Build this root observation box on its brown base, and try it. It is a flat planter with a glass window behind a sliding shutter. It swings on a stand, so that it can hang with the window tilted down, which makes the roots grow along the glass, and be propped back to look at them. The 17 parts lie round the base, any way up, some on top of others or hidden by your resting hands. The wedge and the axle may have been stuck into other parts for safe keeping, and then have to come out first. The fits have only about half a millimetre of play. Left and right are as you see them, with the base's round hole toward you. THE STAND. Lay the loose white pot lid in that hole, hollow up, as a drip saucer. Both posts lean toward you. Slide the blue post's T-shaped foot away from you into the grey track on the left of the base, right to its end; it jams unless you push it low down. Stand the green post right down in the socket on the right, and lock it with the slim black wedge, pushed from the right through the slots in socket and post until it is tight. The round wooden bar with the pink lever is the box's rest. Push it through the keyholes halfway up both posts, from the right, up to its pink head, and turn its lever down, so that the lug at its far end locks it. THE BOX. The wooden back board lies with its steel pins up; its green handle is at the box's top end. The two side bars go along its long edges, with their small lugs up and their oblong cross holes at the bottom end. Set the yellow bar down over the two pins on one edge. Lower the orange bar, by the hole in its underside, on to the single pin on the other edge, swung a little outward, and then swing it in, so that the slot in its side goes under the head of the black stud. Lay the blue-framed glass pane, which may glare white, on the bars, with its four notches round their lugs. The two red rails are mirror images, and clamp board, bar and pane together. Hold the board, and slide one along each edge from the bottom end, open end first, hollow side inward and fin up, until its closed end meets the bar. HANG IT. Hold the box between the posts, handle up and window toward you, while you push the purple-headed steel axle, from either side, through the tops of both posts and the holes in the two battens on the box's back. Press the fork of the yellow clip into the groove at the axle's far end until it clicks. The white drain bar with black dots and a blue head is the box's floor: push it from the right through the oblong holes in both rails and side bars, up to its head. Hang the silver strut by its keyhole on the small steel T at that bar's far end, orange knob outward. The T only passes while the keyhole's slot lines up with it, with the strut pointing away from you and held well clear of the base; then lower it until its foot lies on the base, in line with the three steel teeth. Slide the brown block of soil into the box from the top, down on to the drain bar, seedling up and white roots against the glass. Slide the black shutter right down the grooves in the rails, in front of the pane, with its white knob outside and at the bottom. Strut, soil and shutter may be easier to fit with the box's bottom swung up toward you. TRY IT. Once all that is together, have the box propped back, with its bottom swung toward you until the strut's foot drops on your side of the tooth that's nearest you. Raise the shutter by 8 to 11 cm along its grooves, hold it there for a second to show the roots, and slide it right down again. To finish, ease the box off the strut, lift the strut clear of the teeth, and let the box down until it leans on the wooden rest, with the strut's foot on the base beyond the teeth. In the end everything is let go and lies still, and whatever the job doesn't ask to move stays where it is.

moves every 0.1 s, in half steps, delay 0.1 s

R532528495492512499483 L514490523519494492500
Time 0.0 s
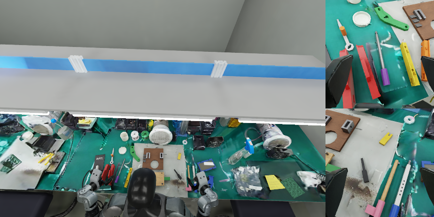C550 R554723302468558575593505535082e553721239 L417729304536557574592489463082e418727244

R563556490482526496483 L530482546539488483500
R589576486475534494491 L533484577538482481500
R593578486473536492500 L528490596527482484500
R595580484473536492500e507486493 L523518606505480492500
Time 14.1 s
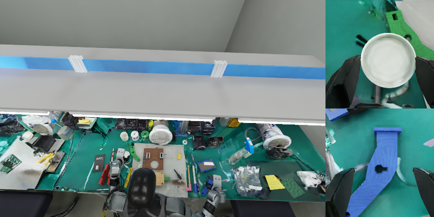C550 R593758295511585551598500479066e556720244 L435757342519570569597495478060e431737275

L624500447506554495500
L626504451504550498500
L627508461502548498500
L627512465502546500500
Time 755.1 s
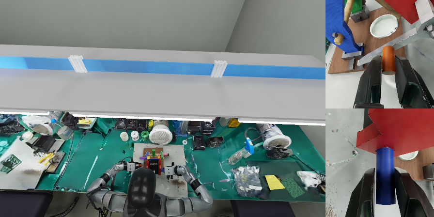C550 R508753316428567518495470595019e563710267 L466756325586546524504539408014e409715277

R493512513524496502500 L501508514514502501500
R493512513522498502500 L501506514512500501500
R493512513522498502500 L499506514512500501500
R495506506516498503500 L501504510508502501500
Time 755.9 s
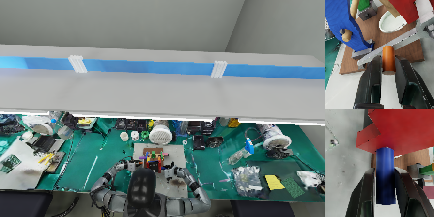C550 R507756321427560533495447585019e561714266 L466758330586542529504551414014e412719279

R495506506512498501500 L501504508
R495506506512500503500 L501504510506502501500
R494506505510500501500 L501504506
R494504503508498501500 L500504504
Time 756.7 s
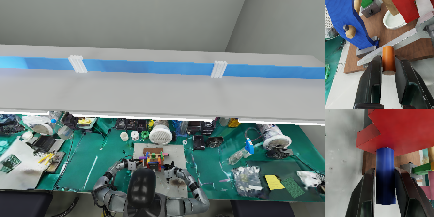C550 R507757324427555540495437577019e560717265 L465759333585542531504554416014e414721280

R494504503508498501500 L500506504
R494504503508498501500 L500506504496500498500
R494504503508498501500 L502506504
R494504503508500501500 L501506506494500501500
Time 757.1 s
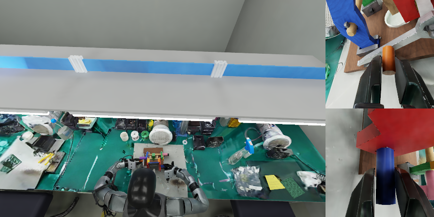C550 R507758325427553543495433574019e559718265 L465760334586542530504553415014e415721281

R494504505508500501500 L501506506
R494504505508498501500 L503506506494500499500
R494504503506498501500 L502506504
R496502500 L502504502
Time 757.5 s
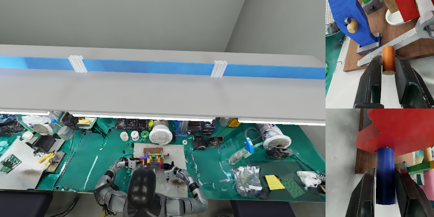C550 R507758326427550546496429571019e559718265 L465761335585543529504552414014e416722282

R494502499
R494502497
R496502498
R496502498
R494502497
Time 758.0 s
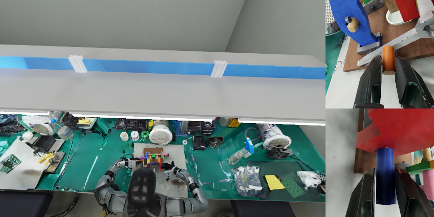C550 R507758326427549547496428569019e558719266 L465761335586542529504551414014e416722283

R494502497
R494502497
R494502497
R494502497
R494502497
R494502497
R494502497
R494502497 L502502500500506502500
R496500496 L504502500500512502500
R496500496 L504500498500510500500
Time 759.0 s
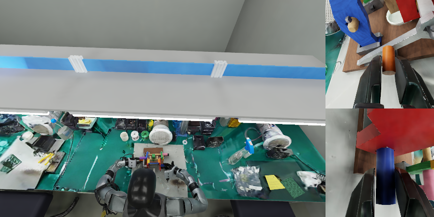C550 R507758326427549547496428569019e558719266 L466761335586543528503551414014e417722283

R496500496 L500500498
R496500496
R498500496
R498500496
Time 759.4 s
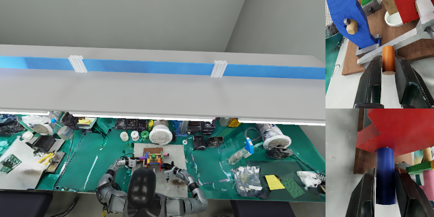C550 R507758326427549547496428569019e558719266 L466761335587542525500550414014e418723285

R498500496
R498500496
R498500496
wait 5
L500500500500500500517
L500500500500500500517
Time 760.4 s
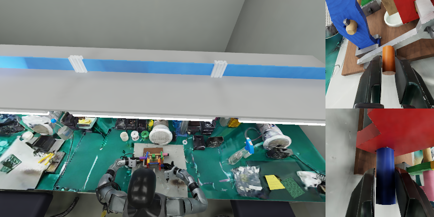C550 R507758326427549547496428569019e558719266 L466761335587543524499550413017e418723285

L500498502502498500510
L500496504
L500498504
L500498504
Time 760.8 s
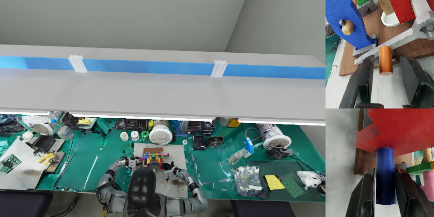C550 R507758326426549547496428569019e558719266 L466761334587543523499550413030e418723285

L498498504
L500496504
L500496504
L500496504
L500496504
L500496504
L500496504
L500496504
L500496504
R500500502 L490490501
R500500504 L482484498
R502498504502502500500 L475478494
R503498506 L479476494
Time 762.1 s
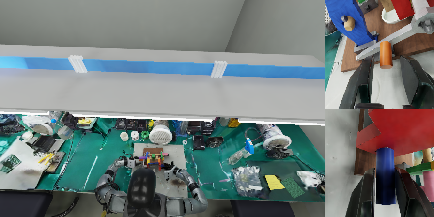C550 R507758326426549546496428569019e558719266 L464761334586544524499550413030e416722284

R503498506 L479474494
R503500506 L480474496
R503500506 L478472496
R503500506 L478474496
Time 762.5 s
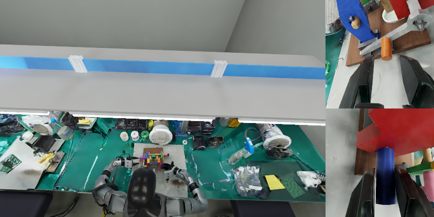C550 R507758326426549547496428569019e558719266 L460758333586544524498550413030e414719282

R503498506 L479472494
R503500506 L481470494
R503498506 L482468496
R503498506 L484472497
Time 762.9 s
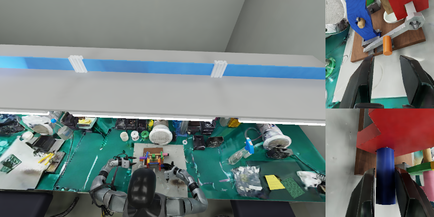C550 R507758326426549547496428569019e558719266 L455753332586544524499550413030e411716280

R501500508506502499500 L486472497
R501500512510502499500 L486472497
R501500514512502499500 L488472497
R503500514512502499500 L488474499
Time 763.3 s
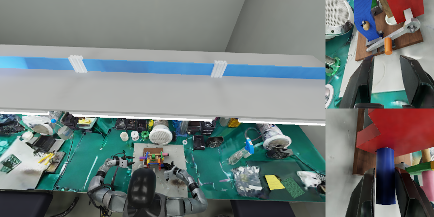C550 R507758327427548548496426567019e558719266 L452749331587544524499550413030e409713279

R503500514510500499500 L488476499
R503500512508500499500 L492482501
R501500514512502501500 L496490500
R502500518516502501500 L498494502
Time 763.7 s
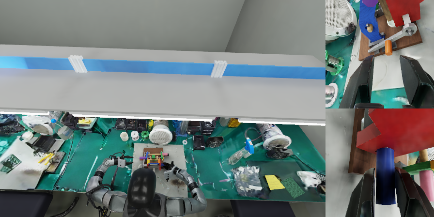C550 R507759328426545551496422563019e557720266 L451746330587543524499550414030e408711278

R502500520518502500500 L496496502
R502500520518502500500 L496496502
R502500518518502500500 L496496502
R502498518516502501500 L496496502
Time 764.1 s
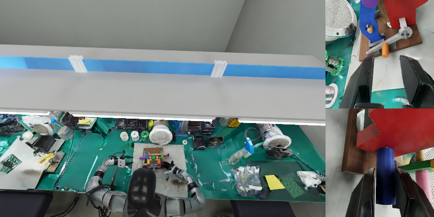C550 R507759330426539555497417555019e556722267 L451746330587543524499550414030e408711278

R501498516514500501500 L496496502
R501498516512500501500
R501498516512502501500
R501498514512502501500
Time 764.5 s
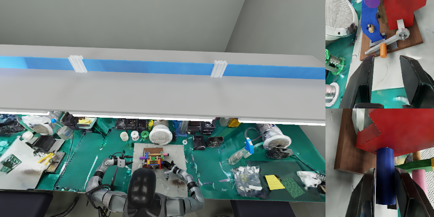C550 R507759332426535557497413549019e555722268 L451745331587543524500550414030e408711278

R501498514512502499500
R501498514512502499500
R501498514510502499500
R501498514510502499500
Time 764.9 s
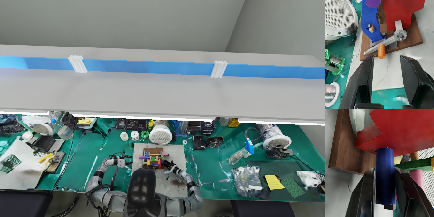C550 R507759333426531560497410543019e554723269 L451745331587543525500550414030e408711278

R501496514510502501500
R501496514510502501500
R501496514512502501500
R501496516512502501500
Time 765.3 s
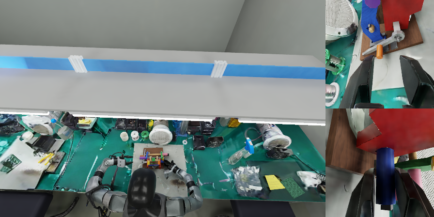C550 R507759335426528561497408539019e553724270 L451745331587543525500550414030e408711278

R501496516512502499500
R501496512508502499500
R501496508
R501498508
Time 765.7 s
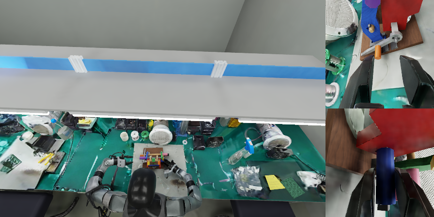C550 R507759336426525562497406534019e553724270 L451745331587543525500550414030e408711278

R501498508
R501498508
R501496508
R503498508
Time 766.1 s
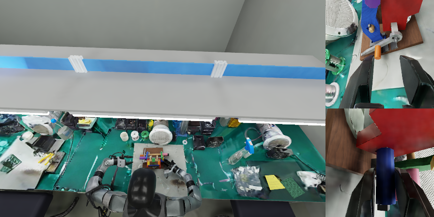C550 R507759336426525562497406534019e553724270 L451745331587543525500550414030e408711278

R503498506
R503498506
R501498506
R501498506
R503498506
R503498506
R500498502500500500519
R500498500500500500519
R504496504502502502512
